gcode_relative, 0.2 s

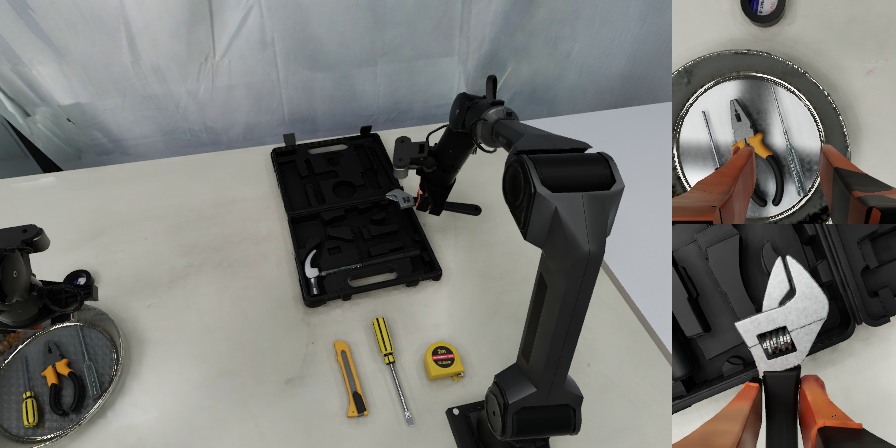R 418 -313 84, 9 15 -98, 93 -38 3, 22. L 270 317 137, 24 6 -97, 6 -100 -4, 40. Camera -92 -15 717, 60 -15 -78, -21 -98 2

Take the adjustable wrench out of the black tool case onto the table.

T1 G91 G1 X-1.5 Y-17.6 Z-3.1 A-0.1 B0.2 C-2.9 S0.0
T2 G91 G1 X8.8 Y-8.5 Z1.4 A0.1 B0.2 C-2.8 S39.6
